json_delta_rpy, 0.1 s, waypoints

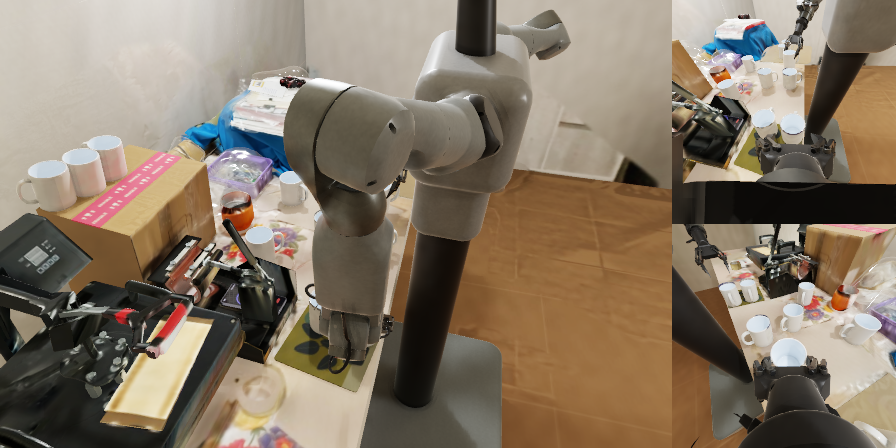R 203 -257 102, 32 60 -74, 88 -48 0, 75. L 129 268 131, 8 -68 -73, -99 -12 0, 88. Camera 7 920 918, 21 -75 -62, -96 -27 1

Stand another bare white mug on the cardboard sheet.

{"right": {"position": {"x": 0.7, "y": 1.1, "z": 1.9}, "rotation": {"roll": 0.2, "pitch": -0.4, "yaw": 0.2}, "grip": 0.38}, "left": {"position": {"x": -0.4, "y": -0.4, "z": -0.3}, "rotation": {"roll": 0.2, "pitch": 0.1, "yaw": 0.1}, "grip": 1.00}}
